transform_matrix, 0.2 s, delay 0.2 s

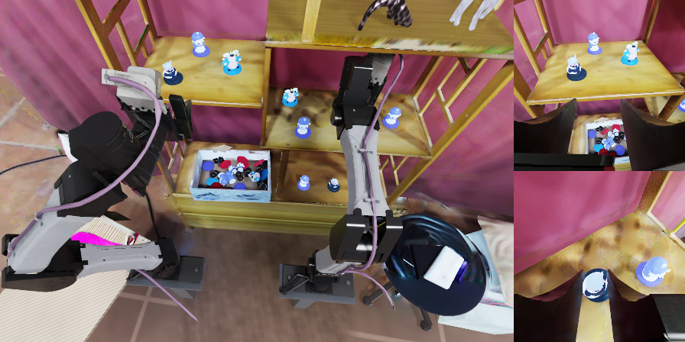R 421 -305 368, 81 -52 -29, -54 -84 1, 29. L 209 147 505, 99 -8 8, -8 -100 -1, 58. Camera -196 -47 900, 54 3 -84, 8 -100 1
right matrix: 0.251 -0.535 0.806 0.421 -0.143 -0.845 -0.516 -0.305 0.957 0.015 -0.289 0.368; gripper: 0.029
left matrix: -0.083 -0.082 0.993 0.209 -0.004 -0.997 -0.083 0.147 0.997 -0.011 0.082 0.505; gripper: 0.058

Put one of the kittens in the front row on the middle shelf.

right matrix: 0.249 -0.604 0.758 0.356 -0.171 -0.797 -0.579 -0.335 0.953 0.014 -0.302 0.363; gripper: 0.014
left matrix: -0.083 -0.083 0.993 0.209 -0.005 -0.996 -0.084 0.147 0.997 -0.012 0.082 0.505
